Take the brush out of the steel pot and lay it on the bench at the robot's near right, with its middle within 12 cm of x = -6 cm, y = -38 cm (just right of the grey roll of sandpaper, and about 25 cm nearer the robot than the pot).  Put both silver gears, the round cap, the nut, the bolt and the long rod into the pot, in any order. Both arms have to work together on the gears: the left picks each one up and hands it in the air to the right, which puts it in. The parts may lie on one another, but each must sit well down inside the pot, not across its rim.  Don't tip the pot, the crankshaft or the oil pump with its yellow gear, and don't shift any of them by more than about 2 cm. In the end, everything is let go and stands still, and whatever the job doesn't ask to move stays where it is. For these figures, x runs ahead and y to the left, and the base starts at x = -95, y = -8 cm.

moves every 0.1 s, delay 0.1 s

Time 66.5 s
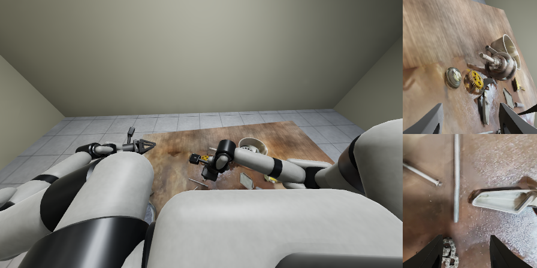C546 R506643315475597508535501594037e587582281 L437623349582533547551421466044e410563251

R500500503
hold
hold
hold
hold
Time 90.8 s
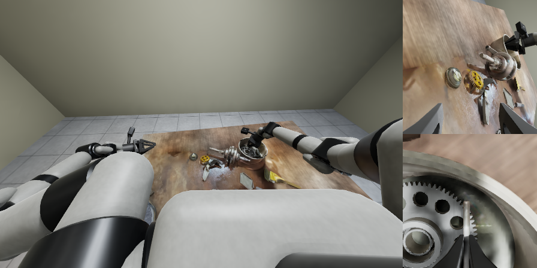C546 R582660375477596515555500584004e592565292 L437623349582533547551421466044e410563251

R499505501500500499514
R499503501500500499513
R500501501501500499510
hold
hold
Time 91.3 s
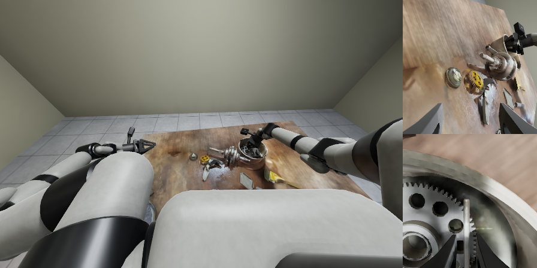C546 R582662375477596515555500584016e590566292 L437623349582533547551421466044e410563251

hold
hold
hold
hold
hold
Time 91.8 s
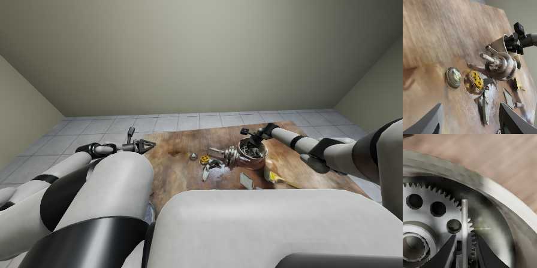C546 R582662375478596516555499583016e591565292 L437623349582533547551421466044e410563251

R500486500
R500472500
R504454501
R509442504500500498500
R495448499499499495538
R477459490497498495538
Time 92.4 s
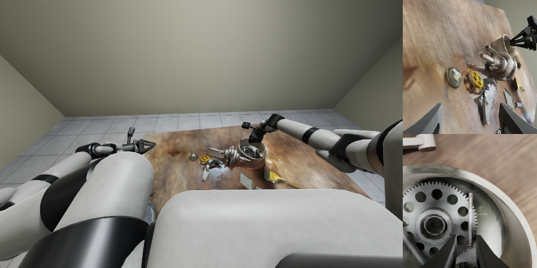C546 R581645375479597515555499584023e598558290 L437623349582533547551421466044e410563251

R464478486497496496523
R466492486497497496505
R469496487498498496500
R478497493
R474496493499498499500
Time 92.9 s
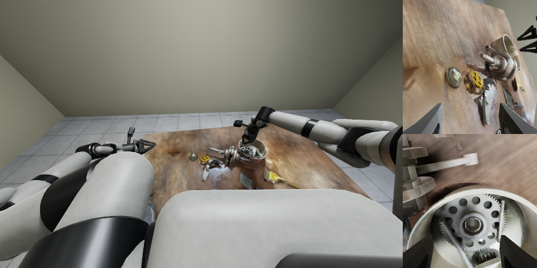C546 R566638367486599509551500586053e598552290 L437623349582533547551421466044e410563251

R471494491498499497500
R464495487498498497500
R471496493499497500500
R475496493499497499500
R474496490498498497500
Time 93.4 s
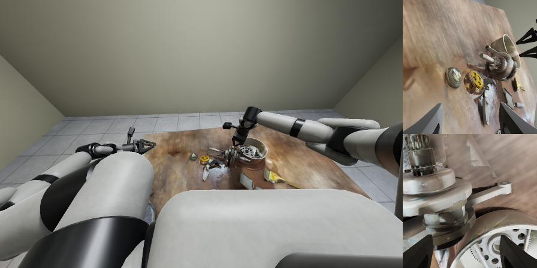C546 R553637363490599506548500588053e594554293 L437623349582533547551421466044e410563251

R465497486498498496500
R471496493
R473495493499498499500
R473496490498498497500
R464496486498497497500
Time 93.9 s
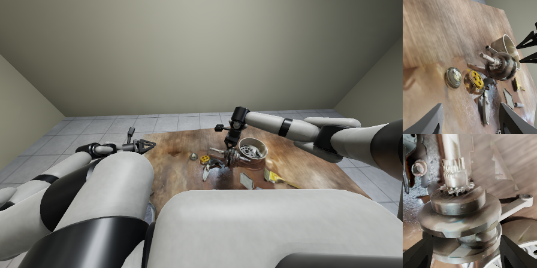C546 R541636357495600502547500588053e588555296 L437623349582533547551421466044e410563251

R473496492499497499500
R478499493499498498500
R478502491498499496500
R473503489498498497500
R475501492499497498500
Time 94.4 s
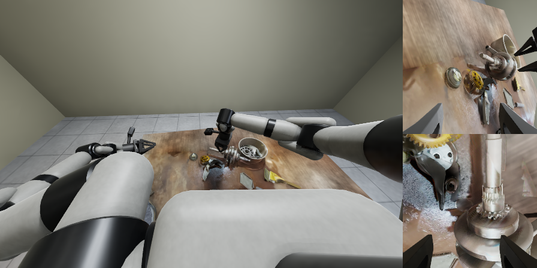C546 R528636351500600499544501590053e580557300 L437623349582533547551421466044e410563251

R488500497e488494506
R496505498e493495504
R497506501
R497507500
R495507499
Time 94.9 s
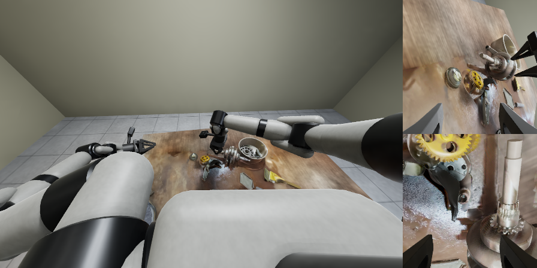C546 R524638349502600498542501591053e574557302 L437623349582533547551421466044e410563251

R497507498
R498507499500500499500
R497507500e494496503
R497505500e494494503
R498501499
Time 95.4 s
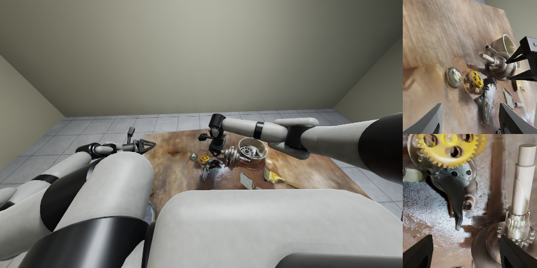C546 R523643348503600497542501591053e573559302 L437623349582533547551421466044e410563251

R499497503
R498498502
R498498502
R498498502
R498498502
R499499501
hold
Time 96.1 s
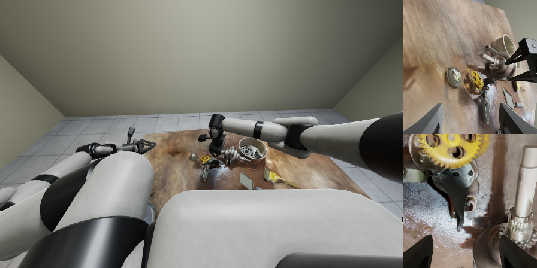C546 R522643348503600498542501591053e572558302 L437623349582533547551421466044e410563251

hold
hold
R501509496498496495512
R503519492497492491512
R500525488497489489506
R499526488497489488500
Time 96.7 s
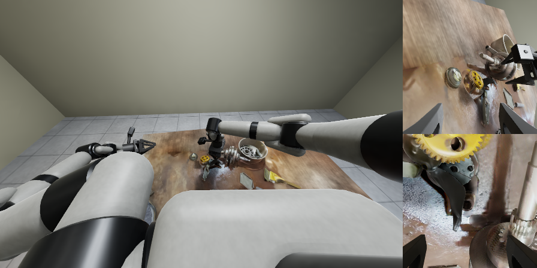C546 R524648347512599496536499593063e567557303 L437623349582533547551421466044e410563251

R500524491498494493500
R498520496
R500513498e493503499
R504513497e494502499
R501512497
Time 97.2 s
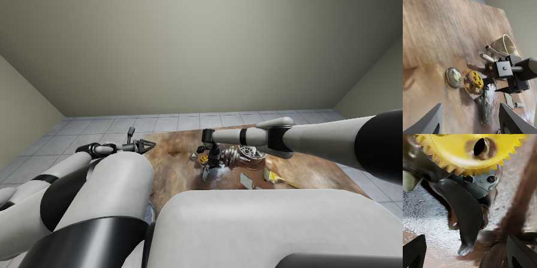C546 R525659343520598495529499596064e560560303 L437623349582533547551421466044e410563251

R500511500
R501510499
R501508498
R501508498
R501508499
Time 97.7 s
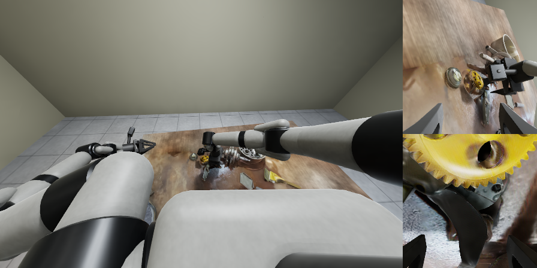C546 R526663343521598495529499596064e558561303 L437623349582533547551421466044e410563251

R501506499
R500505499
R499505499
R500504499
hold
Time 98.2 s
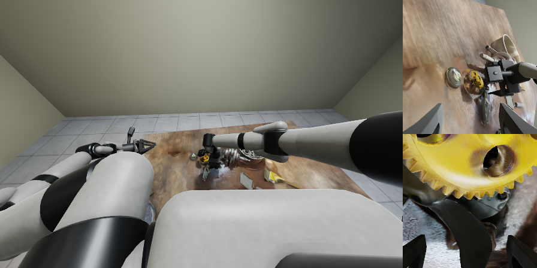C546 R526665343521598495529499596064e557563302 L437623349582533547551421466044e410563251

hold
hold
R500501501503501502488
R501501501506504506488
R503502497506506507484
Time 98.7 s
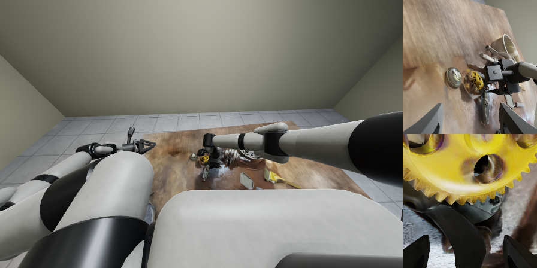C546 R524665344518598499530496595055e559564301 L437623349582533547551421466044e410563251

R510504496505506506491
R509504495505506506486
R506502497506506506491
R505503497506506506489
R505503496506506507493
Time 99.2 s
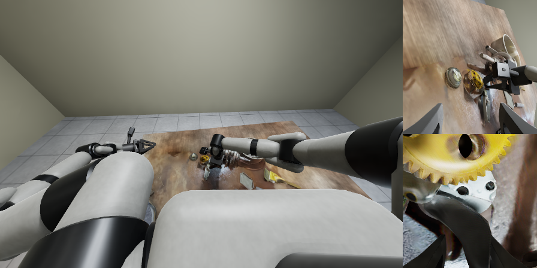C546 R525665345506599510540489591031e571570297 L437623349582533547551421466044e410563251

R506503496506507506489
R506503497507507506489
R504503497504504503471
R505504496500501500471
R503502497500500499471
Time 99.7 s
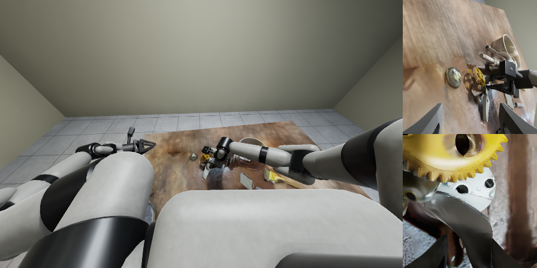C546 R525665345496598520550485585030e579575291 L437623349582533547551421466044e410563251

R503502497
R504502498
R504502497
R504502498
R504502498
R503502498
R503502498
R503502498
R503502498
R503502498
R502501499500500500514
R500500501500500500505
R499500499495499496511
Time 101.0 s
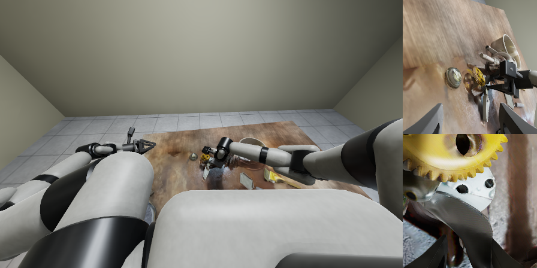C546 R526665344497598520550484585033e578575292 L437623349582533547551421466044e410563251

R495498498489498492506
R493497497485499492513
R491496498485499493510
R489495497486499495511
R488494498488500496507
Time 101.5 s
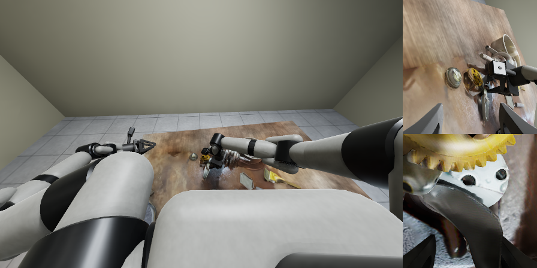C546 R527667342511599499548495588050e568571298 L437623349582533547551421466044e410563251

R490494500494500499500
R491494502
R493496500
R495497500
R495497500
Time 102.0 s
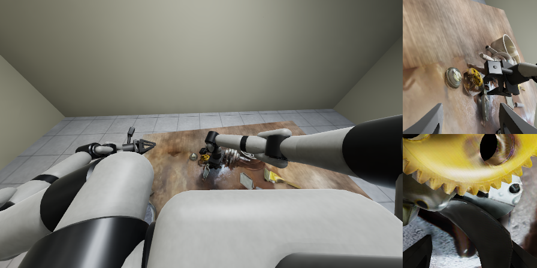C546 R525667342513599492548501588054e560568300 L437623349582533547551421466044e410563251

R495497500
R497497500
R498498500
R498499500
R498499500
hold
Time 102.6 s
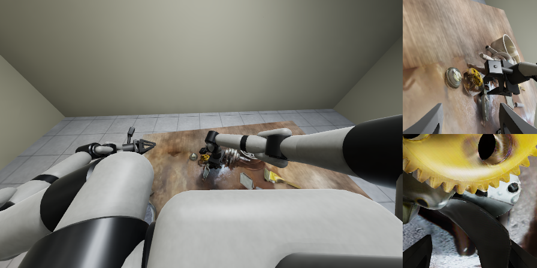C546 R525666342513599491548501588054e560567301 L437623349582533547551421466044e410563251

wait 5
R500500498498501500500
R499500496496501501500
R497499494494502502500
R498498493492503503500
R497498492491503505507
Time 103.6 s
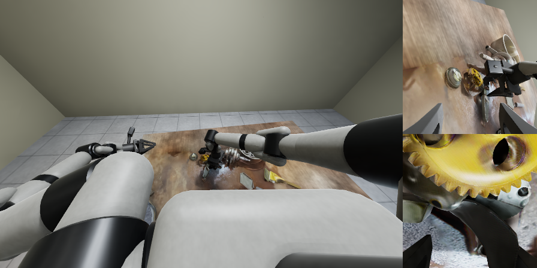C546 R524666340510598484550509586054e559566301 L437623349582533547551421466044e410563251

R495498493491504507507
R495498493491504508508
R496497493491504508505e499491503
R497497494492503508505e502492502
R500497496493503507500
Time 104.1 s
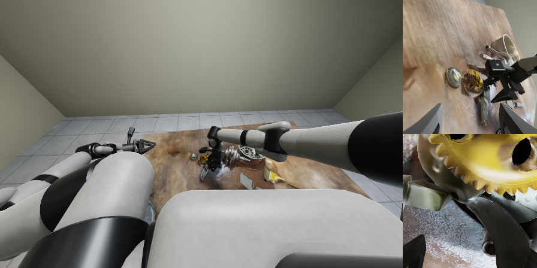C546 R521664335497595467553529580065e559563303 L437623349582533547551421466044e410563251

R505498503502500500492
R513497511512497493491
R514497512516495490486
R511498509515495490491
R510501508514494491489
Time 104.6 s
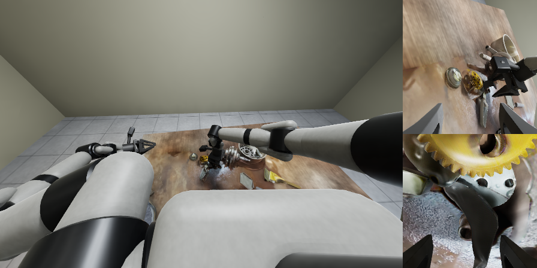C546 R523661339503598480550516585051e562562302 L437623349582533547551421466044e410563251

R508505507512494492493
R509504507507495495492
R508503507503496498495
R506501508501498499495
R506499510e494490504
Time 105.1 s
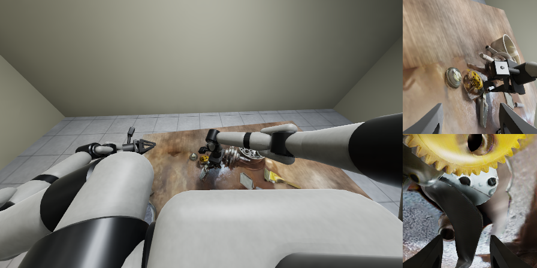C546 R525662342512599493543501590036e564564301 L437623349582533547551421466044e410563251

R505493507e499488504
R499485503
R499477502506503504500
R502474500510508508500
R514481497511511509500
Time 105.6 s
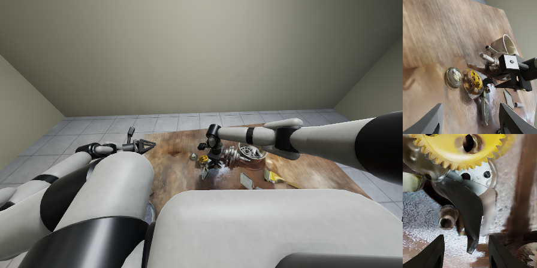C546 R522654344507600499545498589035e568561301 L437623349582533547551421466044e410563251

R518491489510512508500
R516498486510512509500
R513501487510511510500e536518470
R513503488511511510500e532528461
R515503489511511509500
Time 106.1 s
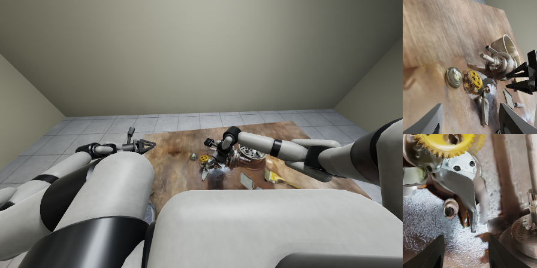C546 R526647341489597520562492578035e588571288 L437623349582533547551421466044e410563251

R514506485510511509500
R512509480509511510500e513540440
R510508480510511510500e510531442
R510507482510511510500
R509507483509510510500
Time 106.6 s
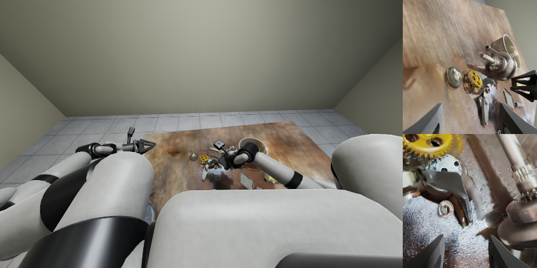C546 R530647337476587543578491562035e596589262 L437623349582533547551421466044e410563251

R511506486510511510500
R511509485511511509500e501511449
R510513482509509508500e496510450
R505513481504506506500
R503510487503504504500
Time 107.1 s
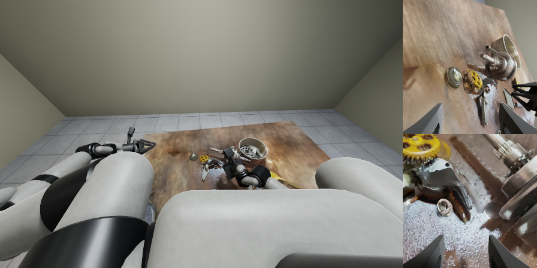C546 R534650330471573562588496547035e598594239 L437623349582533547551421466044e410563251

R503506494504504503500
R506507495504504502500e487508474
R505508493503503502500e483510471
R499510490501503504500
R497505493503503505500
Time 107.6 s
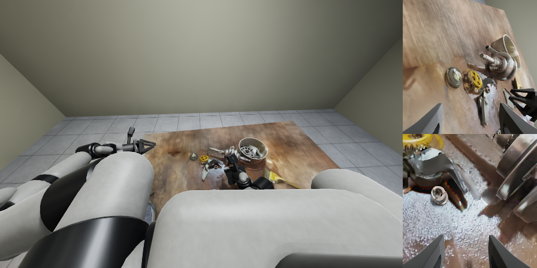C546 R536653327471568568591497542035e594597229 L437623349582533547551421466044e410563251

R502504496503502502500
R503504498e489504487
R502504497e490504489
R500502497
hold
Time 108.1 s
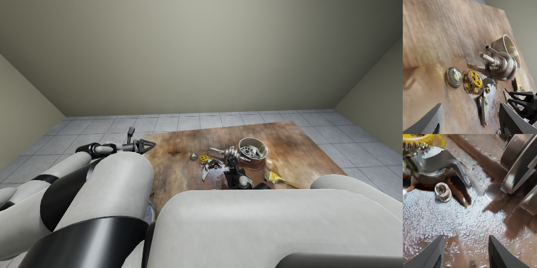C546 R536654326471565570592498540035e590598223 L437623349582533547551421466044e410563251

hold
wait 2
R489506508504504502500
R478511516508507504500
R474515520508508504500
R478513523509508503500e449519500
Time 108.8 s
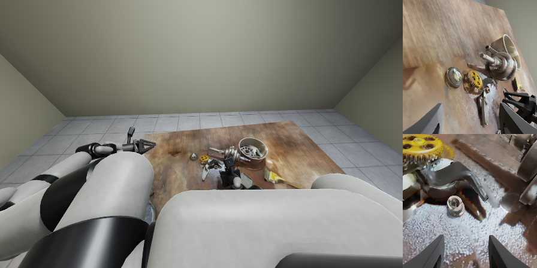C546 R529658329471559575594501535035e583602224 L437623349582533547551421466044e410563251

R488504518506505501500e458513494
R489507511501502502500
R490514511
R491512513e477506507
R491504513e477505504
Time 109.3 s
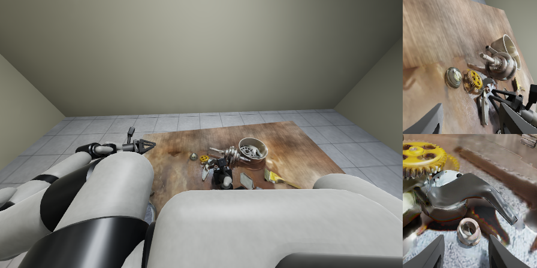C546 R522664336475555580595500530035e568607225 L437623349582533547551421466044e410563251

R495503508
R497506503
R499503502500500500466
R500500502501500500466e494500498
R500499502501500500482e495500498
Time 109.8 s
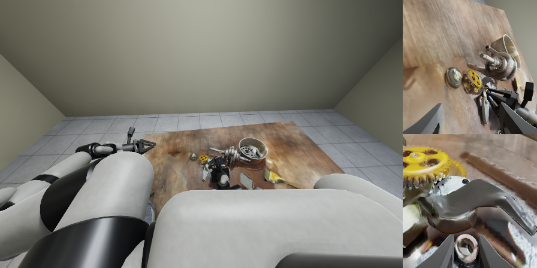C546 R520665339475554580595501530019e562608226 L437623349582533547551421466044e410563251

R501499501501500500482
R500501499500500500482
R502497498
R503493497
R508487492
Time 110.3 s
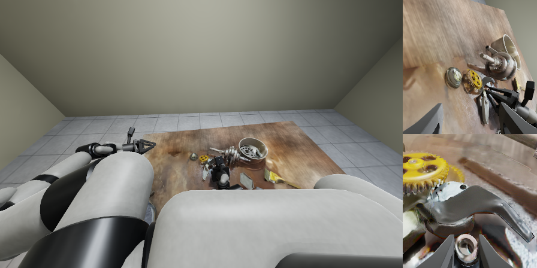C546 R520664340475553581596500529019e561608225 L437623349582533547551421466044e410563251

R512484487
R514480485498499499490e508494479
R513477485498498498490e510494481
R508470490493496496490
R504469493487493493490
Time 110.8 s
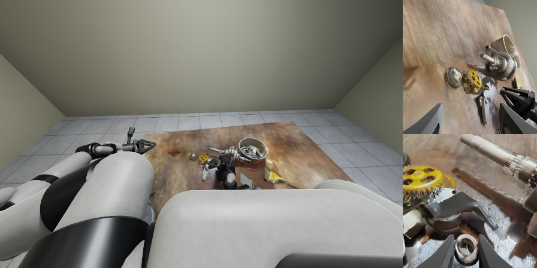C546 R526653334475556579595500530019e565606220 L437623349582533547551421466044e410563251

R500462500487491493490
R500459504489491492490
R500463503489492493490
R499466503490493494490
R505479506496496494490
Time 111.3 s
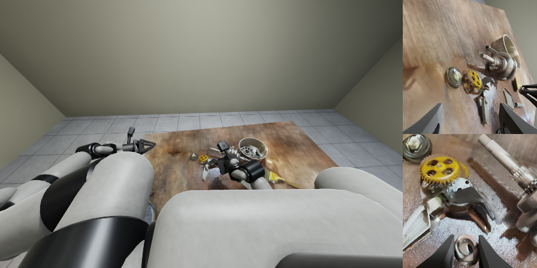C546 R525637332472577558590499544019e574606233 L437623349582533547551421466044e410563251

R504490505501499497490
R502501499
R502502499
hold
hold
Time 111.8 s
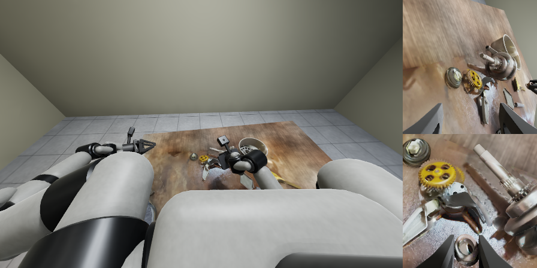C546 R526632334474578557589497546019e579605241 L437623349582533547551421466044e410563251

R514500507498498499490
R526500515497497498490
R524499515499498497490
R519499512498497499490
R523502512496496500490
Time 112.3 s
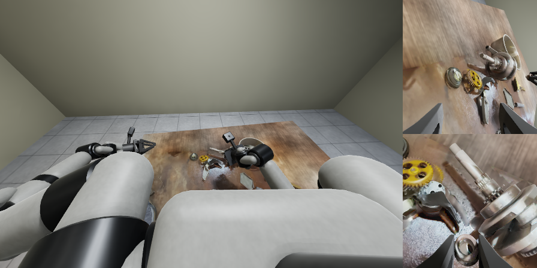C546 R534632339474580555588496548019e584602246 L437623349582533547551421466044e410563251

R536501520497497497490
R532498519497496497490
R530499518497496498490
R531498520497496498490
R532498520497496498490e530470520
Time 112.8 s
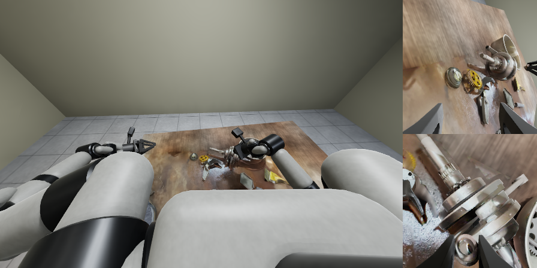C546 R549633347473584547584497554019e595595253 L437623349582533547551421466044e410563251

R532497520497497499490e529467519
R536497520498497497490
R535497520498497497490
R532497520497496498490
R532497520497496498490
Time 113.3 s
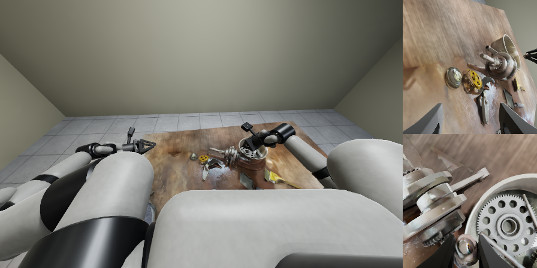C546 R565633356472587541581498559019e606581261 L437623349582533547551421466044e410563251

R533498520497496498490
R533499520497496497490
R532500519497496497490
R525510516498497498490
R519522513498497499490
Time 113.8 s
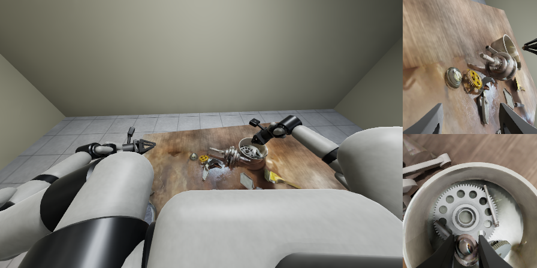C546 R581635366474590534577498564019e610570269 L437623349582533547551421466044e410563251

R511526508497497500490
R499527503498498501490
R496524503
R495521502500499500490
R497515500
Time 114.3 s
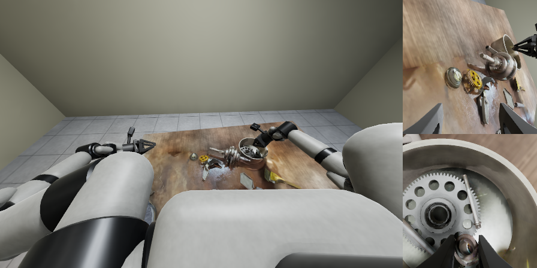C546 R586648369474591531575498566019e606572273 L437623349582533547551421466044e410563251

R496513500
R497512502
R498512501
R496509501
R497508500
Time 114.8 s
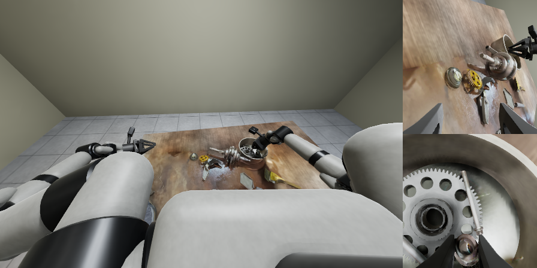C546 R586654369475592531575498566019e604575274 L437623349582533547551421466044e410563251

R497508500
R498507499
R497506500
R497506500
R497505500499499501514
